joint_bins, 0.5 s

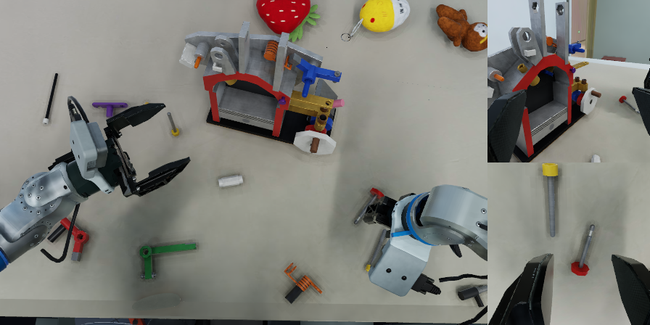R joints -39 -93 35 -12 -14 -44 67, 213 -246 74, 16 8 -98, 40 91 14, 47. L joints -33 79 -49 -12 -71 -28 -22, 306 55 180, 45 -89 10, -89 -45 1, 81. Camera 80 -42 663, 36 0 -93, 0 -100 0

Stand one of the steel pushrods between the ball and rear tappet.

120 136 137 128 128 124 154 150 128 128 128 128 128 128 128 254
